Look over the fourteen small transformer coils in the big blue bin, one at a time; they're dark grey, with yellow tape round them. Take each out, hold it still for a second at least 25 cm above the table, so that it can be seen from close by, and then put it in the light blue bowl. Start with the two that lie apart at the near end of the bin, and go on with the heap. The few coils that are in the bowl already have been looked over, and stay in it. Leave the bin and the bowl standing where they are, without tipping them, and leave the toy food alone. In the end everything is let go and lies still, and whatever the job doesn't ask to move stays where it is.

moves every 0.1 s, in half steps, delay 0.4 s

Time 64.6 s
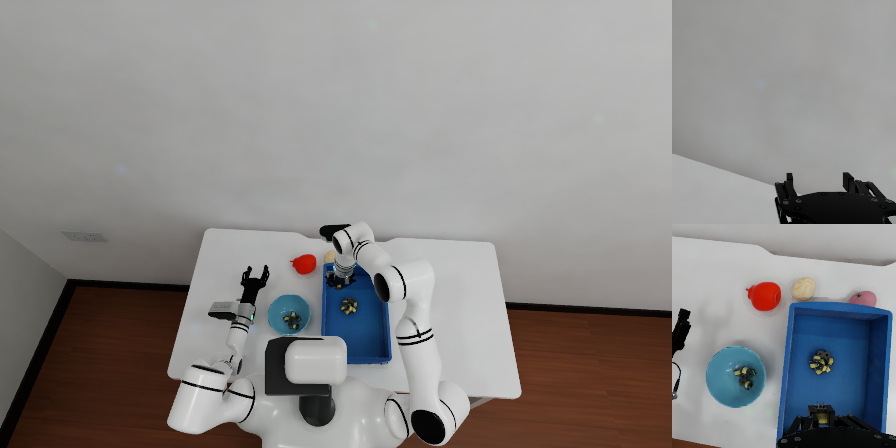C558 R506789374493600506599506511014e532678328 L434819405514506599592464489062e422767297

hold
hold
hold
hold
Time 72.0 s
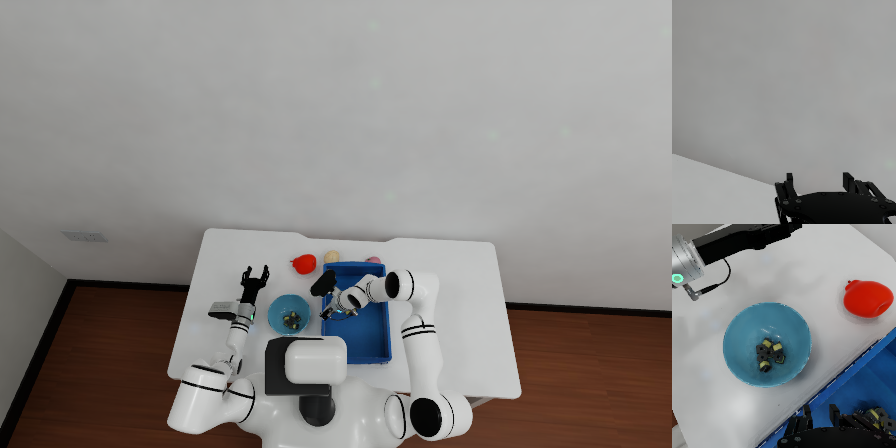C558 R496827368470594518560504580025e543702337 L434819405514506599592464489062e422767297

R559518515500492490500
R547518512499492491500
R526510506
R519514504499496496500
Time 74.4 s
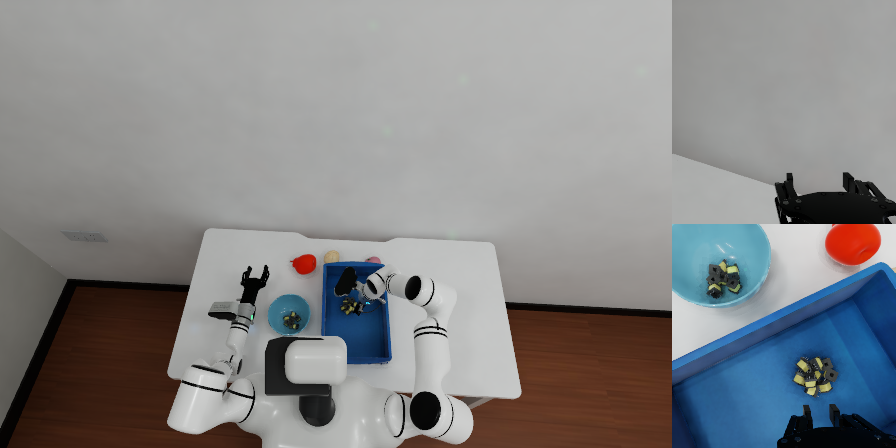C558 R523837376487598513545494589025e554714337 L434819405514506599592464489062e422767297

R492534503501486502500
R494546499498494501500
R494546499
R495530496
R493526497
R495524503
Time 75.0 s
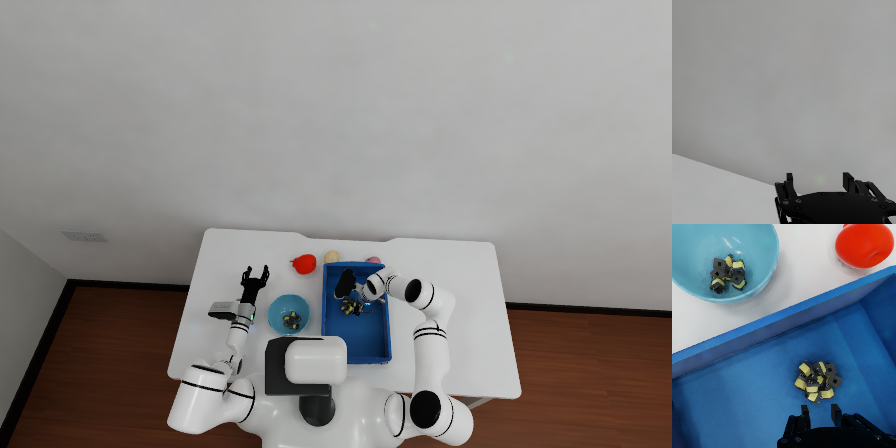C558 R522841377486598513539493592030e554719337 L434819405514506599592464489062e422767297

R496522498
R490512500
R485506503
R483502504
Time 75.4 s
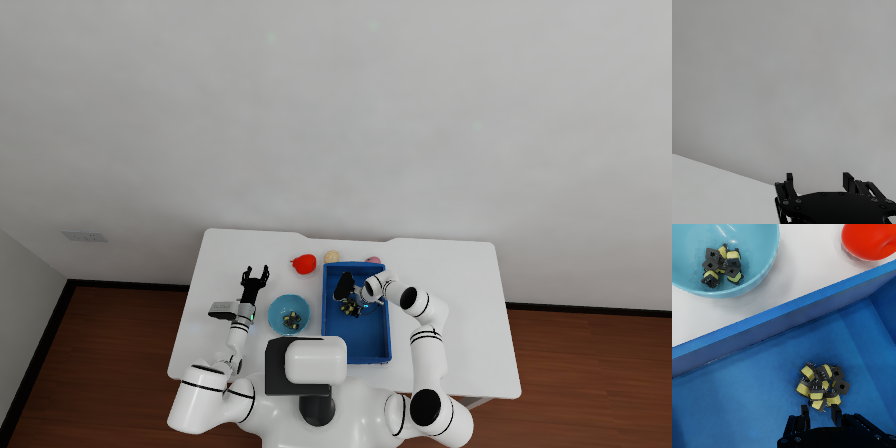C558 R521848377485598513539493592030e552727335 L434819405514506599592464489062e422767297

R483502504
R485500506
R486500505
R489500505
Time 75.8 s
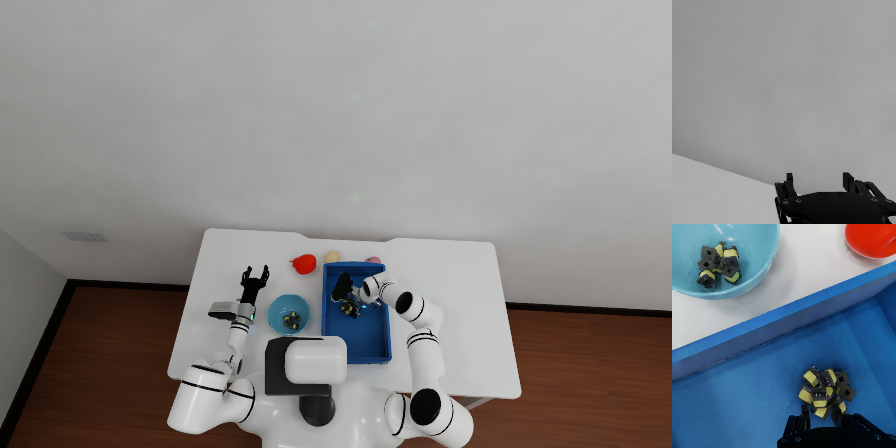C558 R520850378486598513539494592030e550730334 L434819405514506599592464489062e422767297

R491500504501500502470
R491500504501500502470
R496498505503500501483
R498500501500500500487
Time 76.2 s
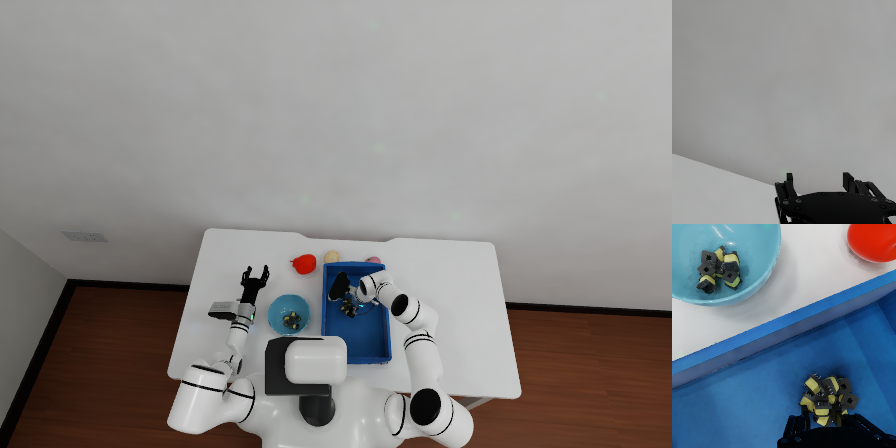C558 R518851378486598512539494592030e548732333 L434819405514506599592464489062e422767297

R501498502500500500487
R498498501501502502487
hold
hold
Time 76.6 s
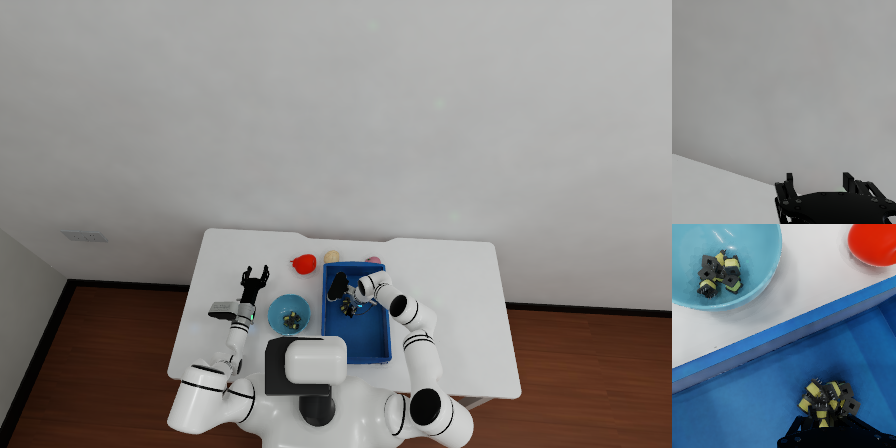C558 R517851378485598513539494592014e547732333 L434819405514506599592464489062e422767297

hold
hold
hold
R501488502
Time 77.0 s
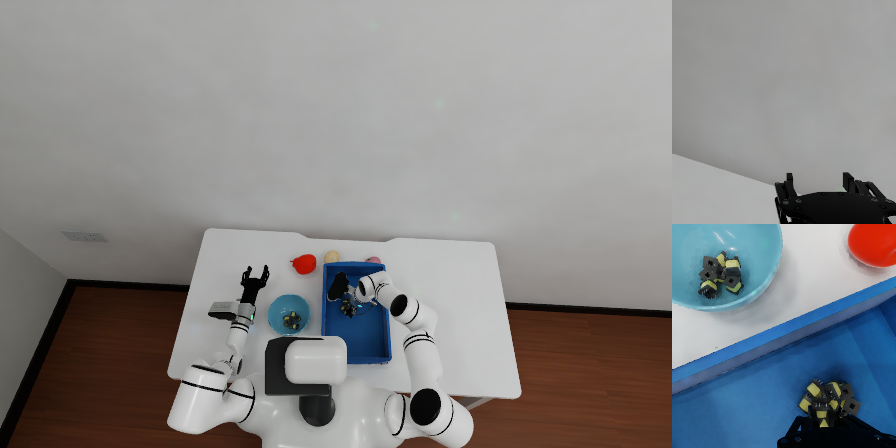C558 R516851378485598513539494592014e547732333 L434819405514506599592464489062e422767297

R502476499
R501452502500502500490
R501436502500504500490
R496414505499516498490
R491400501496528498490
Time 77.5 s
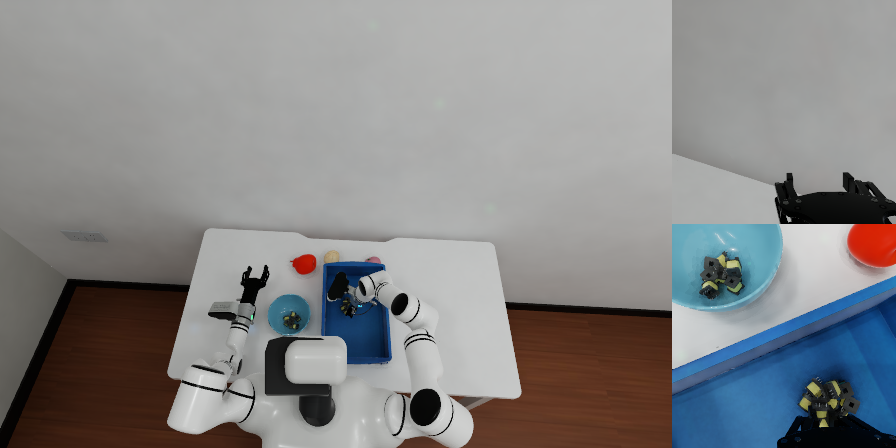C558 R516849378485598513540494592014e548729334 L434819405514506599592464489062e422767297

R479392502497530499490
R477392501496530501490
R473394499496530501490
R468396500496532501490
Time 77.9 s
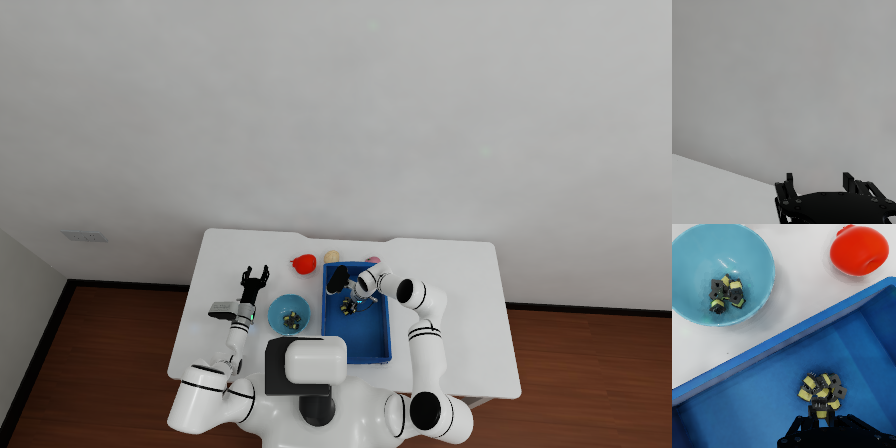C558 R516833377487598512552496586014e549712337 L434819405514506599592464489062e422767297

R463398496494530499490
R459398497494530499490
R460414498496532501490
R464428500496532501490
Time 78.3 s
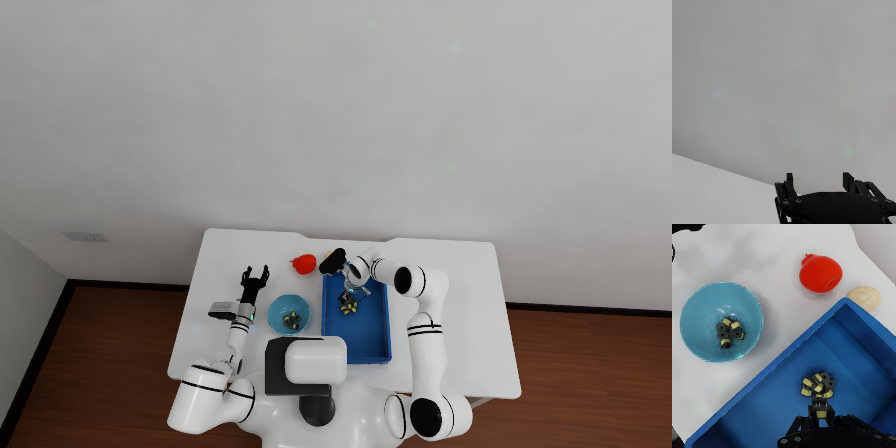C558 R511815376489599511568499573014e545696337 L434819405514506599592464489062e422767297

R472446498496528501490
R476458497496526501490
R488480493497514499490
R493496497
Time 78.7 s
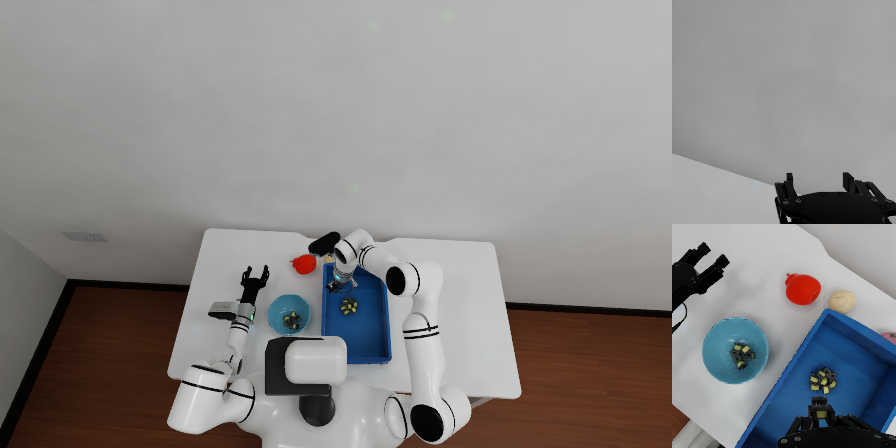C558 R504796375492599509584502554014e539684333 L434819405514506599592464489062e422767297

R498502497
hold
hold
R499502496
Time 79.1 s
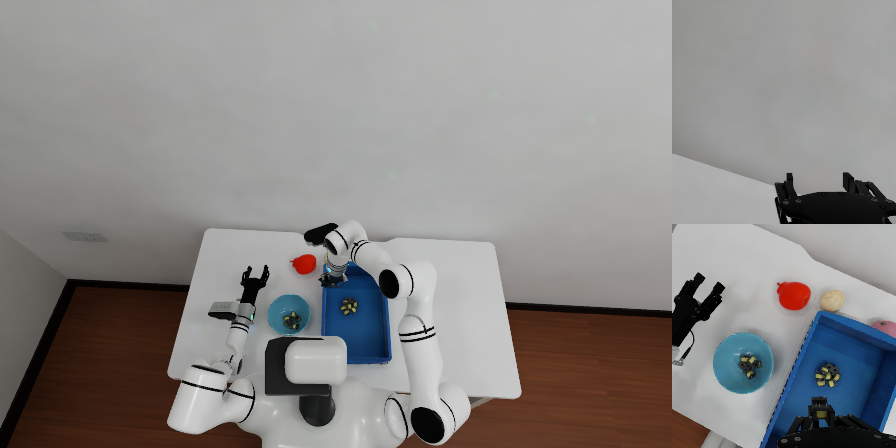C558 R500789375493599508591503541014e535681331 L434819405514506599592464489062e422767297

hold
hold
hold
hold
hold
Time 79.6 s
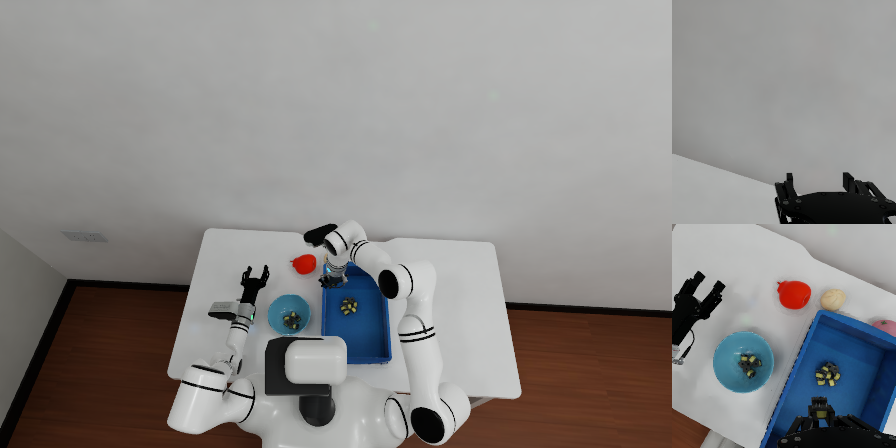C558 R500789375493599508591503541014e535681331 L434819405514506599592464489062e422767297

hold
hold
hold
hold
hold
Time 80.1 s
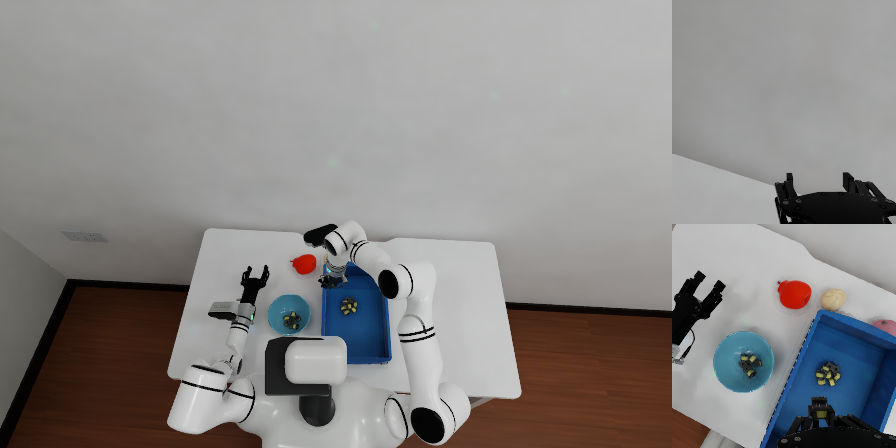C558 R500789375493599508591503541014e535681331 L434819405514506599592464489062e422767297

hold
hold
hold
hold
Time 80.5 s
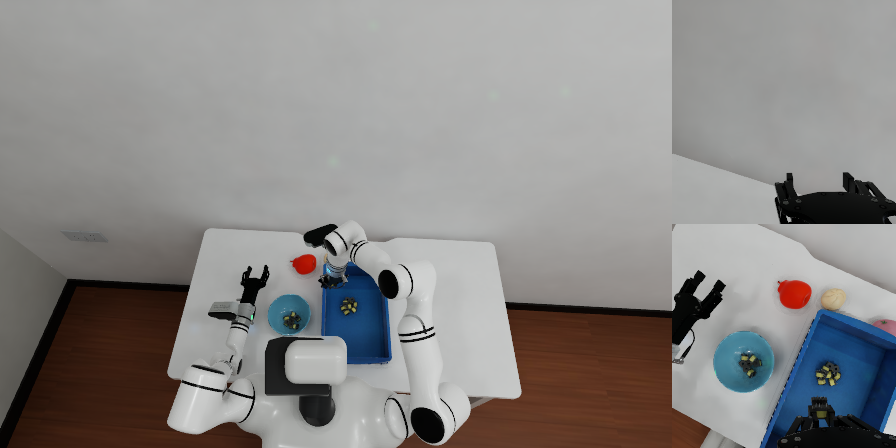C558 R500789375493599508591503541014e535681331 L434819405514506599592464489062e422767297

hold
R488514496503490501490
R477530491505480504490
R468548481505476504490
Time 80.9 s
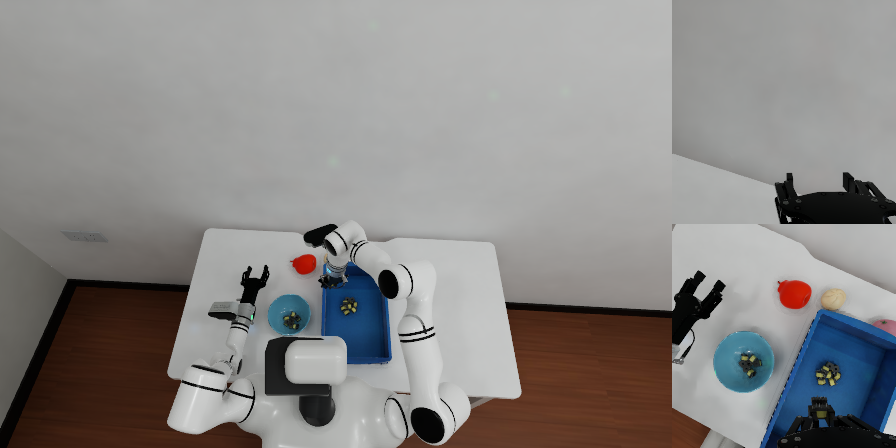C558 R500789375493599508591503541014e535681331 L434819405514506599592464489062e422767297

R464558479505478504490
R472548480504484502490
R472548480504486502490
R466556482504484502490
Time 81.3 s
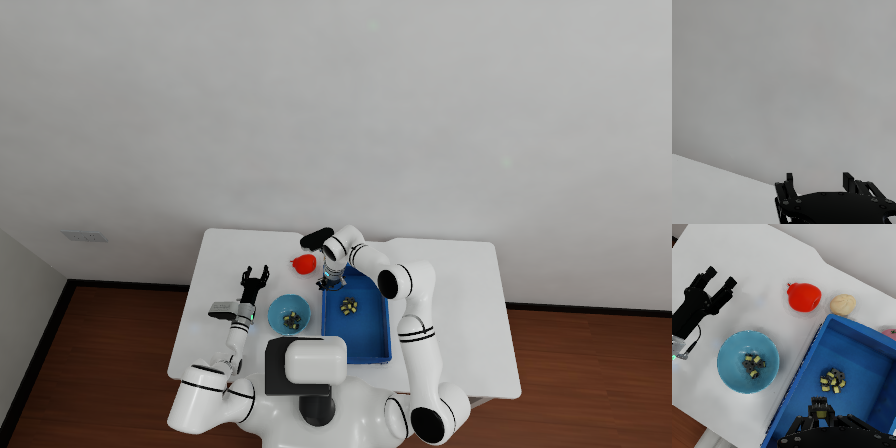C558 R496794374490599511586503551014e534683331 L434819405514506599592464489062e422767297

R463566477501482502490
R479546483501488502490
R477546484503488501490
R471556486504484502490
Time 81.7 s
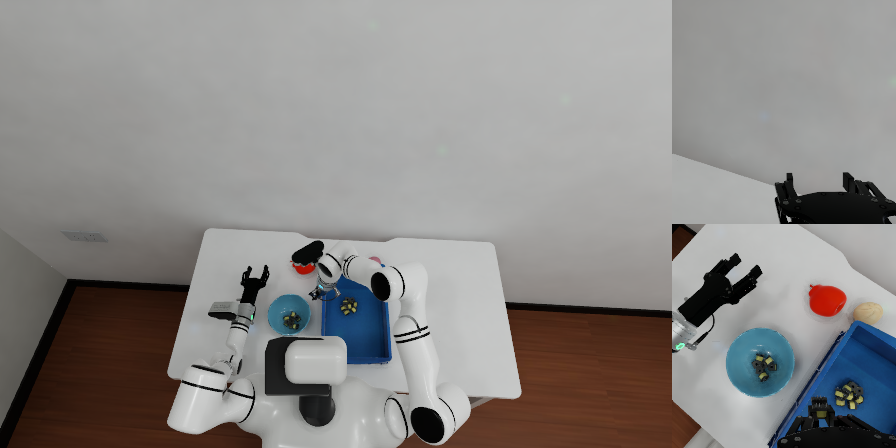C558 R490802371487598513580503559014e531686331 L434819405514506599592464489062e422767297

R465568478502482503490
R482546484501490502490
R482548484503488501490
R473560489504484502490
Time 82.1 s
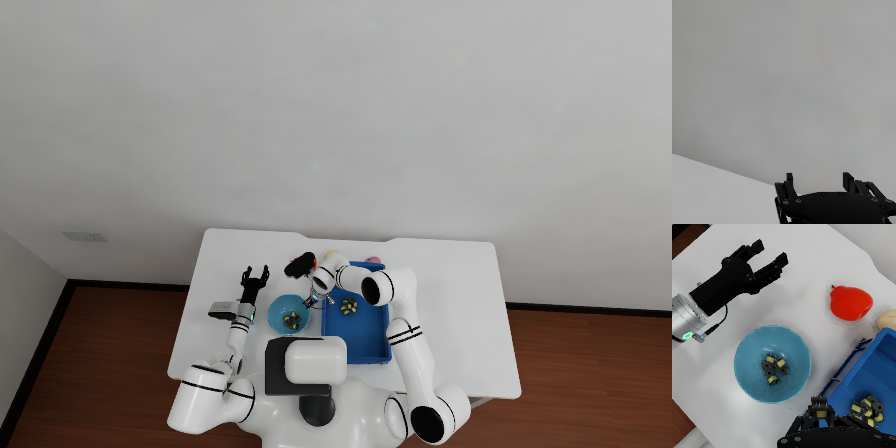C558 R484812369484598514574502567014e527693332 L434819405514506599592464489062e422767297

R469572480504482502490
R482548484501490502490
R487544485501486502490
R484546494504484502490
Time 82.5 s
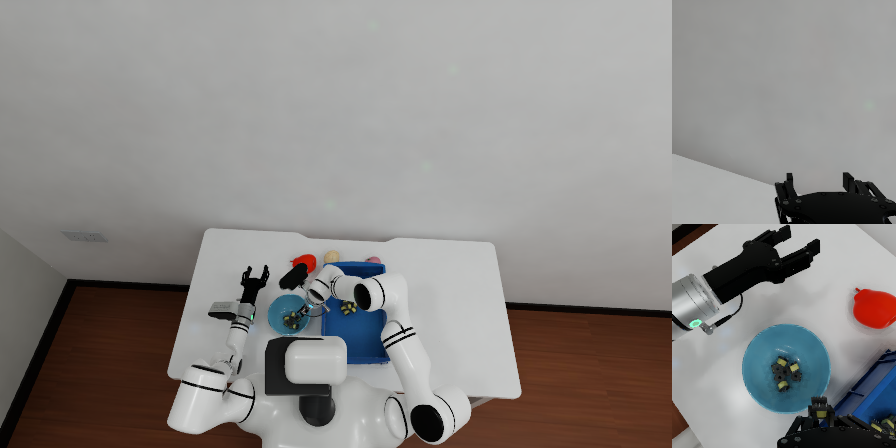C558 R479822367481597515567501574014e524701332 L434819405514506599592464489062e422767297

R484548487502484503490
R490530490501492502490
R495524493
R495524496
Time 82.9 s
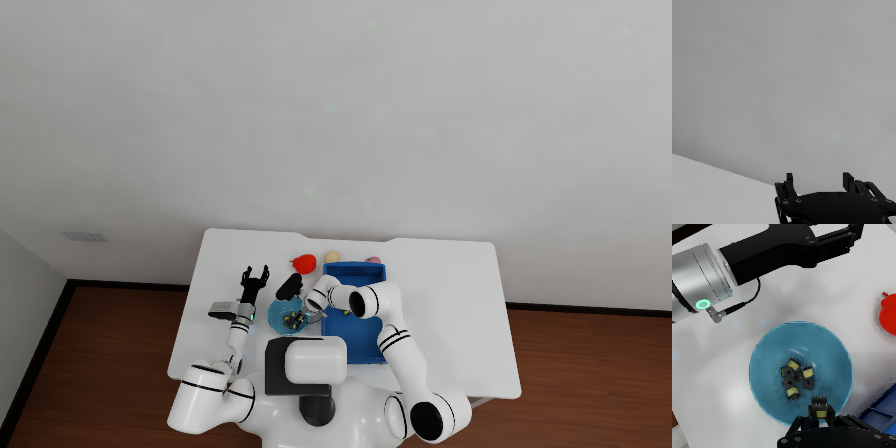C558 R474833366477596516557500582014e522712331 L434819405514506599592464489062e422767297

R497526492
R497524492
R497516492
R499514491
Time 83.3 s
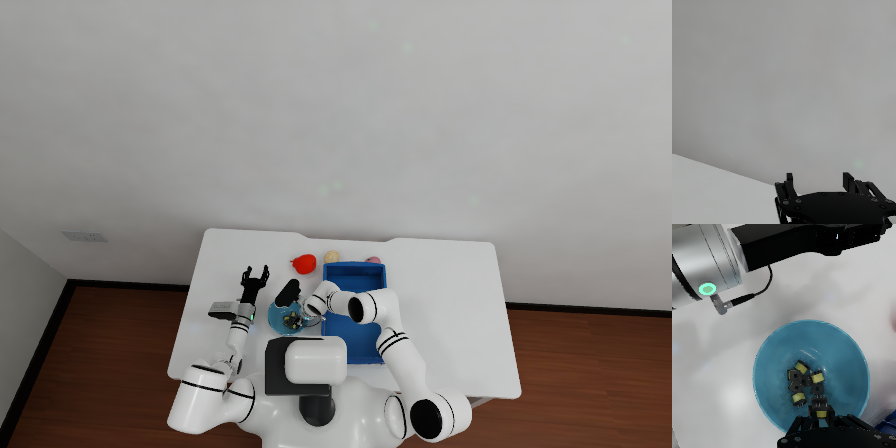C558 R472838365476596517555499584014e521718330 L434819405514506599592464489062e422767297

R498516494
R499518496
R498518494
R500512493498498501514
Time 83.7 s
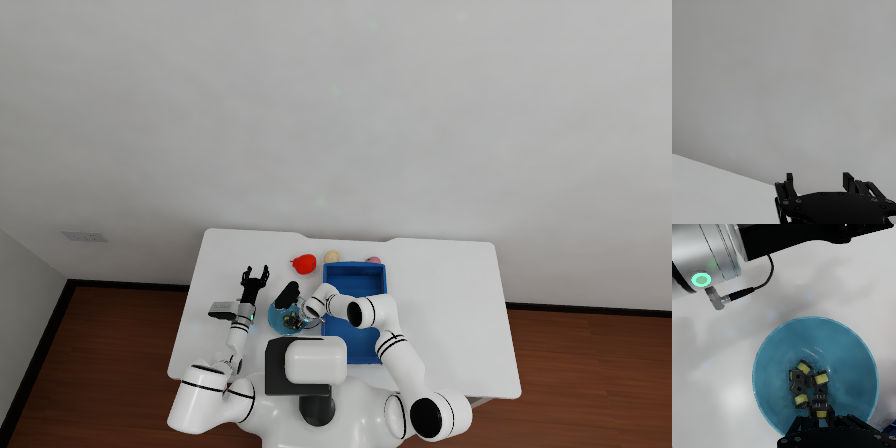C558 R472841365476596517555499584014e521722329 L434819405514506599592464489062e422767297

R500506493498498501507
R499502496
hold
hold
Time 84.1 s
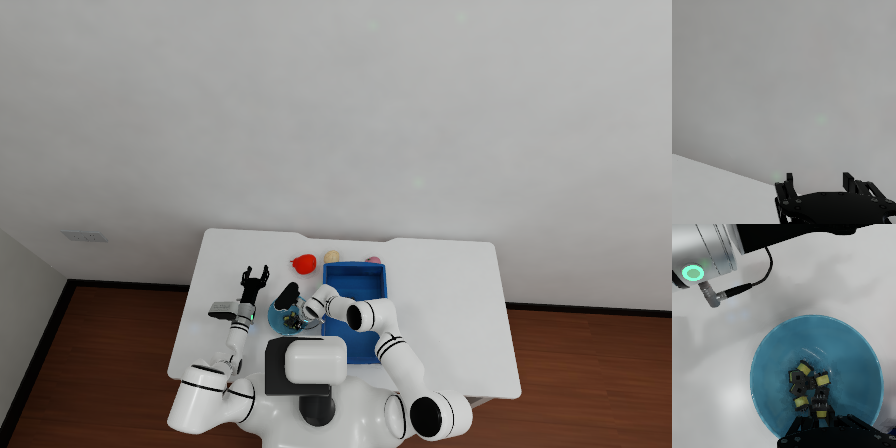C558 R471844365476596516554499584015e521725328 L434819405514506599592464489062e422767297

hold
R502492499
R506482498
R509466503
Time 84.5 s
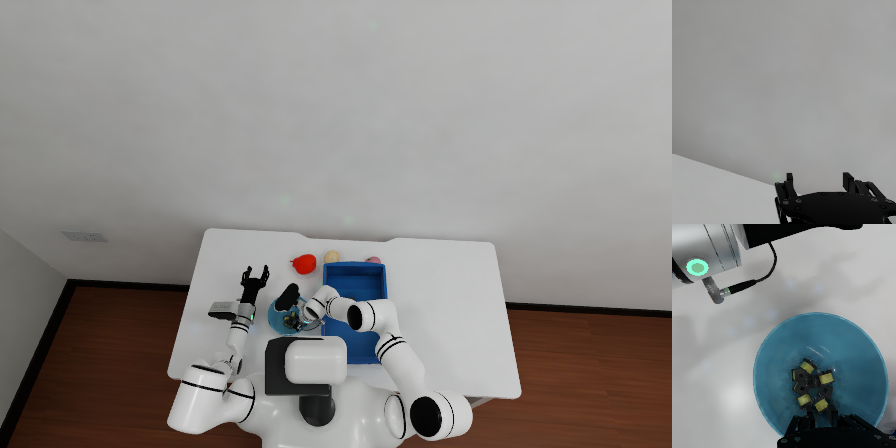C558 R471844364475596516554500584021e521725328 L434819405514506599592464489062e422767297

R516456506
R527452511502500499506
R537452511502500499506
R545456516500516500500
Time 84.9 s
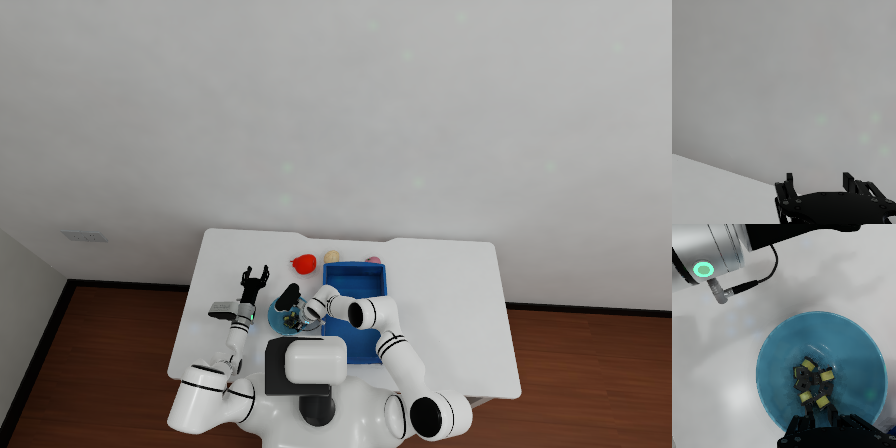C558 R472842363475596515554501584021e522722330 L434819405514506599592464489062e422767297

R550462519500534500500
R552472520500538500500
R553478517500536500500
R556484518500536500500
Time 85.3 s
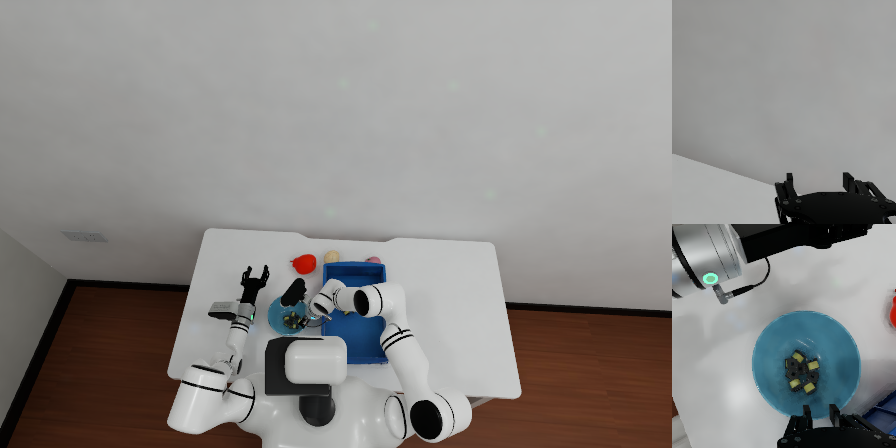C558 R478833364476596515556501583026e524711333 L434819405514506599592464489062e422767297

R554490519500536500500
R555498520500536500500
R555504520500536500500
R554512519500538500500
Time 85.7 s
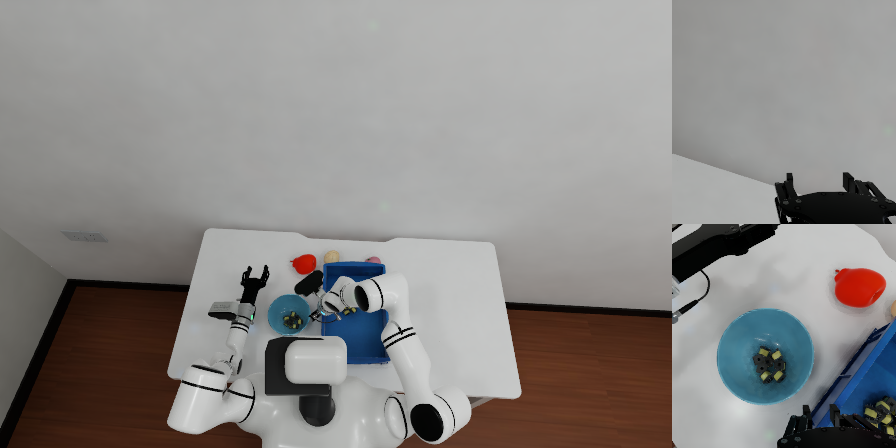C558 R491828368482596521579502561026e524701332 L434819405514506599592464489062e422767297

R548516518499536498500
R530514509497520499500
R523518506497520499500
R524520508498526501500
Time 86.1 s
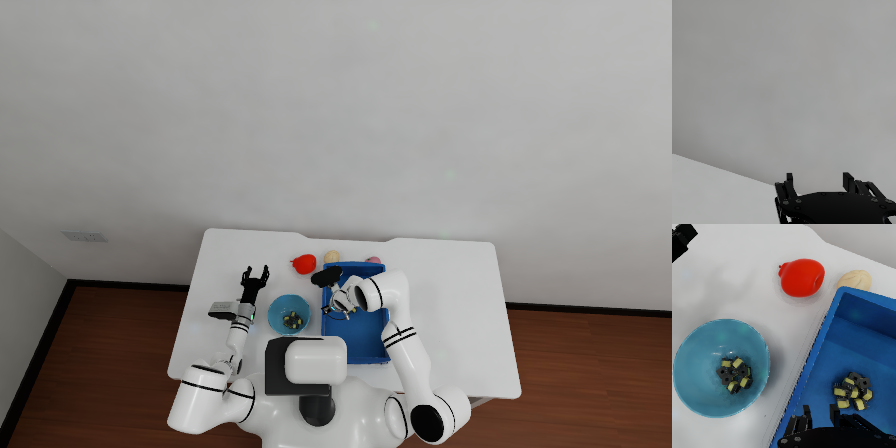C558 R502828372487596525592502540026e524700332 L434819405514506599592464489062e422767297

R522522504499522498500
R513514501499512498500
R507514500497514499500
R508516502498520501500
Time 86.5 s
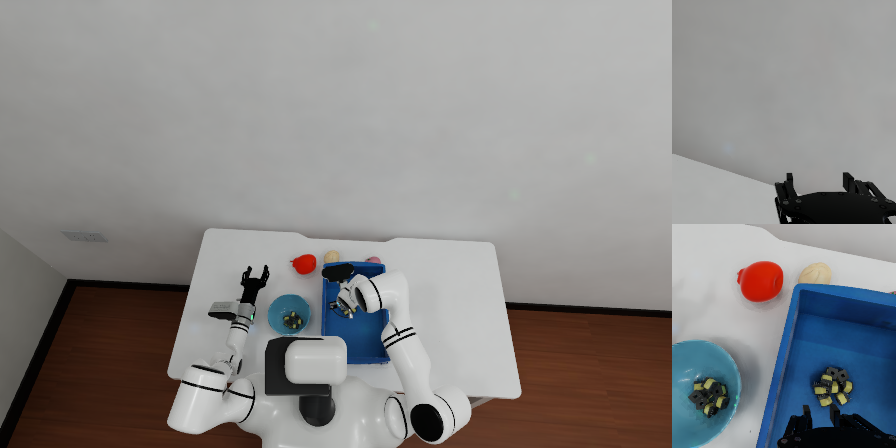C558 R508831375492596526598502521026e524702332 L434819405514506599592464489062e422767297

R507516500499520498500
R506514498499516498500
R503514501500514500500
R503516501497516499500
